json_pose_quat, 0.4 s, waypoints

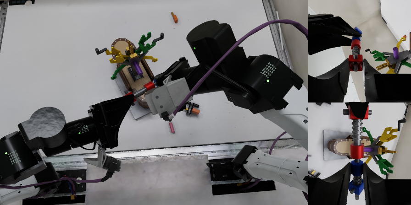R 202 -51 293, 15 78 -61, 72 33 61, 21. L 155 26 298, 31 -91 -27, 27 36 -89, 24. Camera -30 -28 804, 33 -1 -94, -7 -100 -1
{"right": {"position": [0.202, -0.051, 0.293], "rotation": [0.110, -0.387, -0.808, -0.430], "gripper": 0.021}, "left": {"position": [0.155, 0.026, 0.298], "rotation": [0.208, 0.022, 0.798, -0.566], "gripper": 0.024}}

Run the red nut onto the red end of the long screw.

{"right": {"position": [0.203, -0.052, 0.293], "rotation": [0.106, -0.393, -0.806, -0.429], "gripper": 0.000}, "left": {"position": [0.156, 0.016, 0.302], "rotation": [0.189, 0.012, 0.784, -0.591], "gripper": 0.000}}
